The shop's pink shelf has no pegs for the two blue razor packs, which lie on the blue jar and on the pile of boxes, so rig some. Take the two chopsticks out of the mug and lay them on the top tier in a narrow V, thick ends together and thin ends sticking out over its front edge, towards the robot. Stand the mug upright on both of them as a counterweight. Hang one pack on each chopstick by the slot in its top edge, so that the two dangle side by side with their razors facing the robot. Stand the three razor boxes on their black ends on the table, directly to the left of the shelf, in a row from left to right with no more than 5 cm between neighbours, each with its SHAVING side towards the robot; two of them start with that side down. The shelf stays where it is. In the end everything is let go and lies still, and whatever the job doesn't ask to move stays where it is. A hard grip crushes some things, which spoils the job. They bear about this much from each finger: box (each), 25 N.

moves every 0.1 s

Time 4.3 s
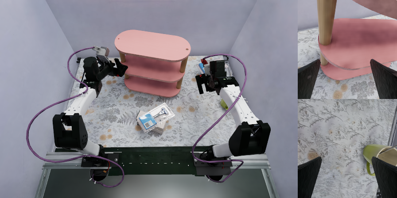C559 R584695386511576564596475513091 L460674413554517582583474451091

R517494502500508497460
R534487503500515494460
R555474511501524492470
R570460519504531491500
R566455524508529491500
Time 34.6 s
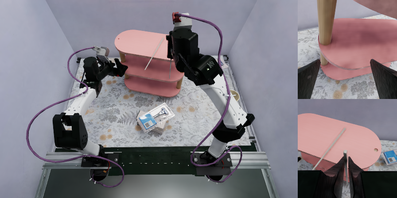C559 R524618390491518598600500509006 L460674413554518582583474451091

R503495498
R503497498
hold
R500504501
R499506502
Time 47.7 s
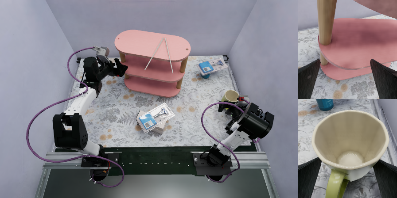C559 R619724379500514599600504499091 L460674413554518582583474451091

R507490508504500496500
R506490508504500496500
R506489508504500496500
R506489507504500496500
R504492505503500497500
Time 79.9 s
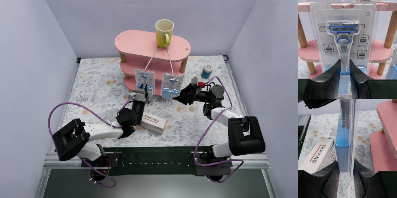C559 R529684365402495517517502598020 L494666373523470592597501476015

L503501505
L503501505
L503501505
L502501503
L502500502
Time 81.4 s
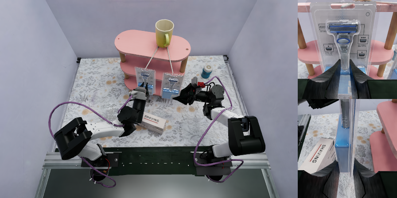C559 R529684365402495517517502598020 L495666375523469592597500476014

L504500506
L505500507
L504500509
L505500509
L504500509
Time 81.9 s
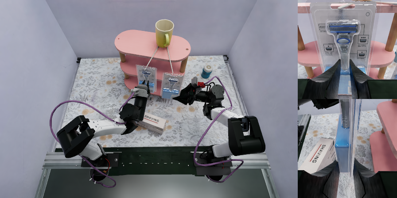C559 R529684365402495517517502598020 L497666379522470593597501477014

L504500507
L502500505
L502500503
hold
hold
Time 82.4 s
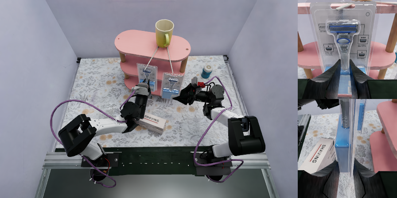C559 R529684365402495517517502598020 L497666380523470593597501476014

hold
hold
L500500500500500500526
L500500500500500500526
L500500500500500500523
L499502500
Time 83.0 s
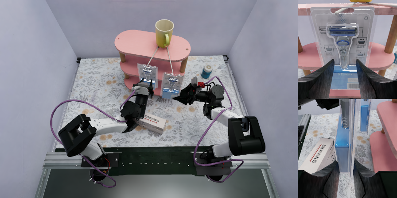C559 R529684365402495517517502598020 L498666380523469592597501476039

L499503500
L499503500
L499503500
L499503500
L499503500
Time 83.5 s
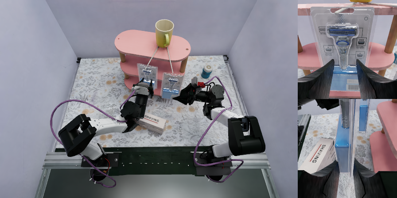C559 R529684365402495517517502598020 L498666380523469592597501476039

L499503500
L499503500
L499503500
L499503500
L499503500
L499503500
L499503500
L499503500
L499502500
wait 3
L495501494500498500500
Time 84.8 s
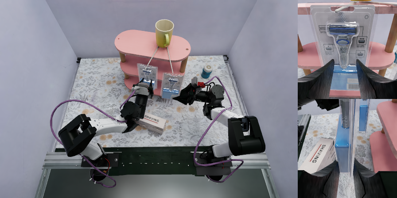C559 R529684365402495517517502598020 L498666380523470592597501476039

L492501488500497500500
L488500479500496500500
L486494471501496499500
L487487465502498498500
L487483464503498497500
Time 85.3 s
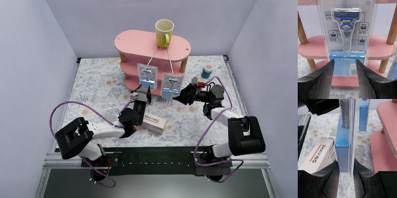C559 R529684365402495517517502598020 L494669373521472593598501478039

L501484469503499497500
L516487473502500498500
L534491478501502500500
L546492482500503501500
L553488484501504500500
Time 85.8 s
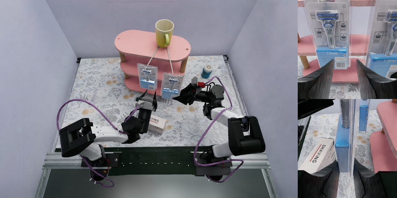C559 R529684365402495517517502598020 L504668363525471592597501474039

L555486483501505500500
L548486484501504500500
L541487486501504500500
L529488490
L521489493501502499500
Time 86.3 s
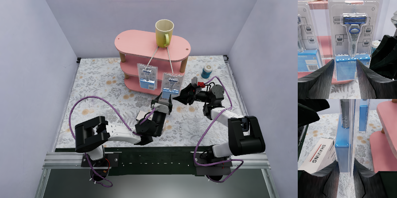C559 R529684365402495517517502598020 L521667359530471591595500468039

L513490495
L508491495
L506491496
L506491496
L506491496
L506491496
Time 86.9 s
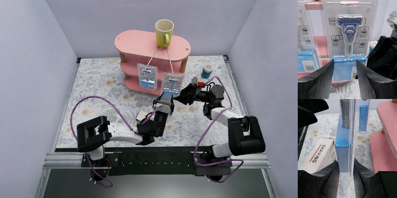C559 R529684365402495517517502598020 L522666358531470590595500468039

L505492496
L503496498
hold
hold
hold
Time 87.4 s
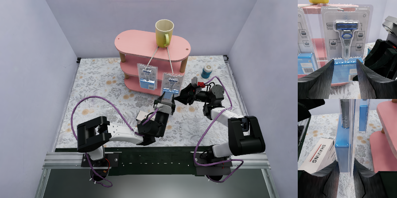C559 R529684365402495517517502598020 L523664357531469590595499467039

R499501501501501500490
R499501502
R499501503
R498501504
R498501503
R498499503
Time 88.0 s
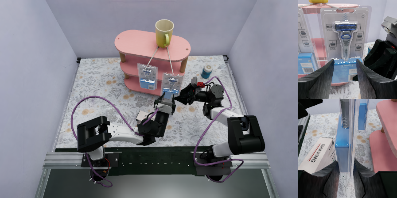C559 R529685365402495518518502598020 L523664357531470590595500467039

R498498502
R498498501
R498498501
R498498501
R498498501
R499498501
hold
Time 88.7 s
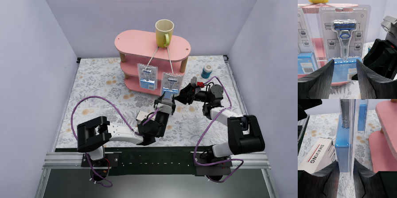C559 R529684366402495518518501598020 L523664357531470590595500467039

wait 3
R499500501
R499500502
R499500503
R500500504
R500499505
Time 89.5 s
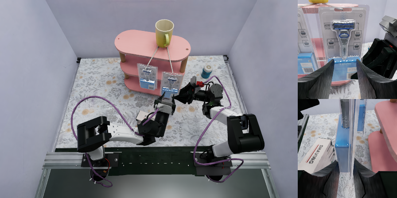C559 R528685367402495518518502598020 L523664357531470590595500467039

R500499505
R500499505
R500499504
R500500502
R500500501
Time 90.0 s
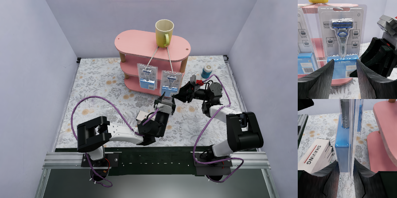C559 R528685368402495518518502598020 L523664357531470590595500467039

hold
hold
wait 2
R500498502 L504520498495506514540
R500498503 L508540495490512528540
R500498506 L501550490485518538540
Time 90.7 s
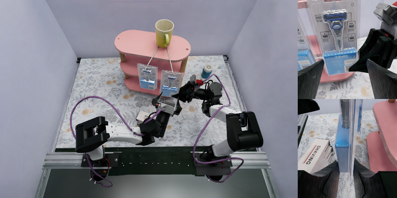C559 R528684369402495518518502598020 L525669357538478590592511463080

R500498508 L491551485482521542513
R499498510 L481546485481522541509
R499498511 L477545485480521540500
R500498509 L478547484480521540500
R500499508 L479543482481521538500
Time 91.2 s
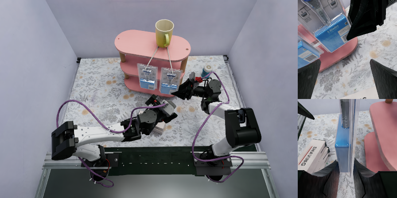C559 R528684373402495518518502598020 L519680353559516579570539440090

R500499505 L479534482481521536500
R500499504 L477528482482520534500
R501499502 L476524483483520534500
R501498501 L474523483485520534500
L474524484485520535500
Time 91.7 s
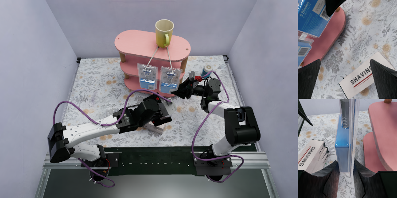C559 R528684374402495518518502598020 L513686350561550561541546421090

L474527485485520536500
L474530486484519537500
L472529486484519537500
L471526486484519537500
L471523486484519536500
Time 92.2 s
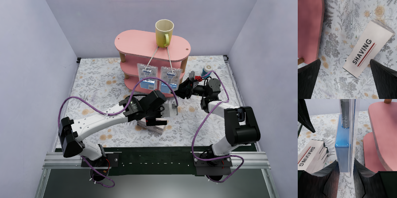C559 R528684374402495518518502598020 L506693347542583537502540408090

L470522486484519536500
L469522486484519536500
L470521488484518535500
L472519489484518534500
L478517492486515529500
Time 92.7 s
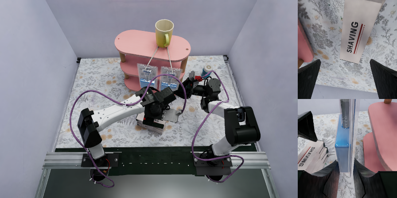C559 R528684374402495518518501598020 L501700345512598517471520406090

L482514493488512524500
L488510495492508516500
L492506497495504510500
L493502497497502505500
L494500497497501504500
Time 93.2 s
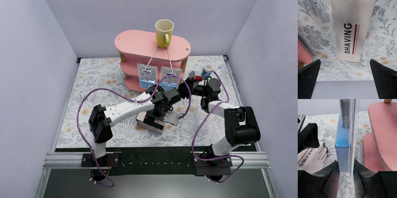C559 R528684374402495518518501598020 L501703345499599511462510408090

L493500496498501503500
L493500496498501503500
L493501496498501503500
L493501496498501503500
L493501497498501503500
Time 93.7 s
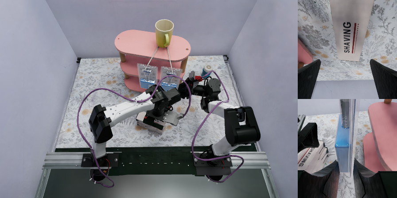C559 R528684374402495518518501598020 L500703345498599510462509408090

L495501497498501502500
L496501498
L498502499
L498502499
L499502499
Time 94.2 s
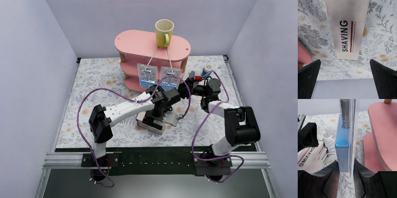C559 R528684374402495518518501598020 L499703345497600509461507408090

hold
hold
hold
hold
hold
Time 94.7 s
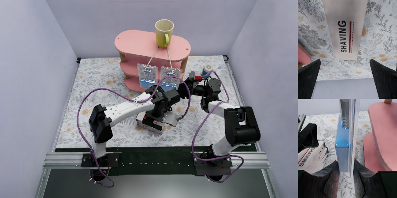C559 R528684374402495518518501598020 L499704344496600508461506408090

hold
hold
R500500500500500501540
R500500500500500500540
R500501500499500500534
R500504500497500500500
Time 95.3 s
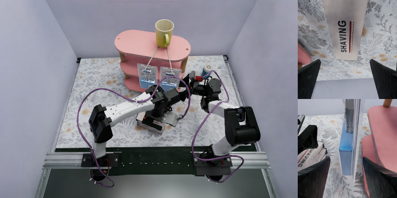C559 R528683374402494518518498598059 L499704344496600508461506408090

R500506499496500500500
R500506499496500500500
R500506499496500500500
R500505499497500500500
R500505500
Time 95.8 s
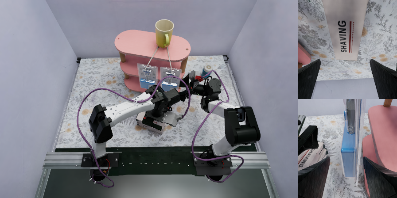C559 R527683374402494518518499598060 L499704344496600508461506408090

R500505500
R500505500
R500505500
R500505500
R500505500
R500503499
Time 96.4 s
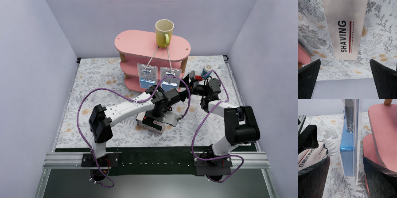C559 R527683374402494518518501598060 L499704344496600508461506408090

R500502499
R501502499
hold
hold
hold
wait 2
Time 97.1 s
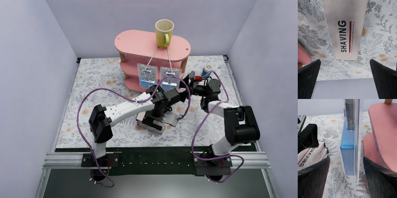C559 R527684374402494518518501598060 L499704344496600508461506408090

R506506498497502497500 L500506501499500502500
R512513497494504495500 L501513502497501504500
R522515495493508493500 L503523504496501505500
R530510493496510492500 L505532505496501506500
R534504493498511492500 L506539505496501506500
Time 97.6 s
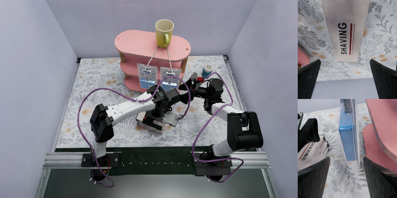C559 R533687373403500525525507597060 L499707345494600507461504408090

R534502493500511492500 L506540504497501504500
R529502494500510493500 L504534502498501503500
R524501495500509494500 L503528502
R517500497501506496500 L502521501498501502500
R513498499502505497500 L501517501498501503500
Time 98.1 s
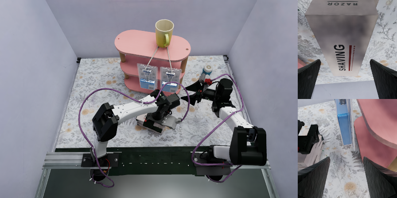C559 R543686371406506535535505593060 L498715345491599505461501408090

R508498501502503498500 L502513501498501502492
R505496501503502498500 L501512501498501503492
R503495500503502499500 L501512501498501503487
R503495501503501499500 L501512500498501503492
R503494501504501499500 L501512500498501503494
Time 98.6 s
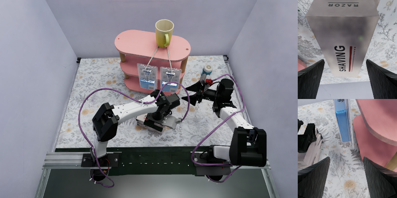C559 R544687371407506536536505593060 L499716345491599505461501408076

R503495501503501499500 L501511500498501503500
R503495501503502499500 L500510500498501503500
R503495501503502499500 L500507500
R501496501503501499500 L500502500
R501498501
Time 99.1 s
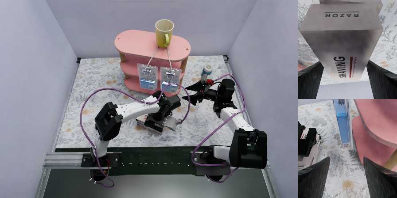C559 R544685371407506537537502593060 L499719345488599504460499408075

hold
L500499500500500500493
L500499500500500500493
L500499500500500500486
L500499500500500500486
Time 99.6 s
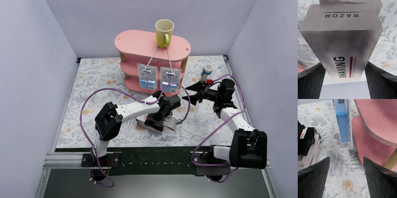C559 R544685371407506537537502593060 L499719345488599503460499408063

L500499500500500500486
L500499500500500500486
L500499501500500500486
L500499501500500500486
L500499501500500500493
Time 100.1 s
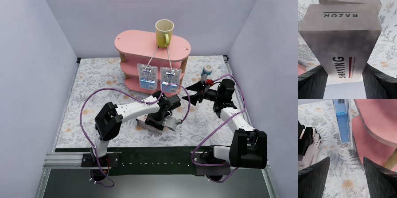C559 R544685371407506537537502593060 L499719345489599503460498408055

L500499501501500500493
L500499501501500500493
hold
hold
hold
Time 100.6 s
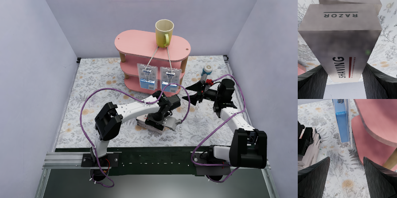C559 R544686371407506537538502593060 L499719345489599503460498408055

hold
hold
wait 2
L494487497499500502490
L489475494497500505490
L494462499500499500490
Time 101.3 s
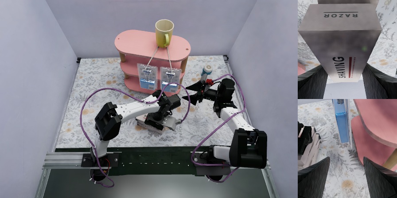C559 R544685371407506537538502593060 L498716345488599503460497408055

L500453505503498494490
L495458516510494483490
L487462525515491474490
R501507499497501499500 L470465528519488467490
R502513499494502498500 L463466531522487464490
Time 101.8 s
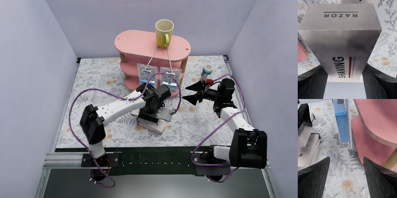C559 R544686371408507537538502593060 L490704350505599513471514405055

R503527483487506492531 L461472530522488463490
R505539468481509486531 L464477530521489463490
R503542453481512480523 L466480532521490463490
R501542443482513475500 L468479534521491463490
R485541446486511475500 L469476540523491463490
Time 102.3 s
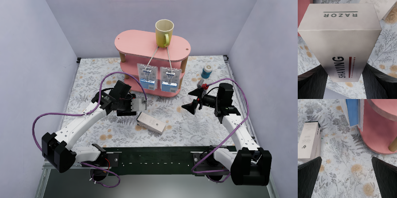C559 R544691362416526547550506586091 L466700359534586538504539408055

R476544453488511476500 L469474545524490463490
R462546458489506478500 L467473551525489464490
R456544462490504479500 L465473555526488465490
R458538464492501482500 L461472559526486466490
R463533467493499485500 L458470562527485467490
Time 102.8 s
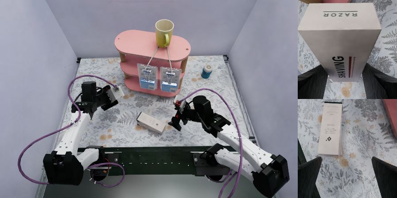C559 R524702342421549537543500590091 L443699375544561566547547425055

R476524477495499490500 L456470565526483467490
R483517483496498494500 L453473567525481468490
R491506491 L452476566524481468490
R493499494500499501500 L450475564524480469490
R495498496 L448475562524479469490
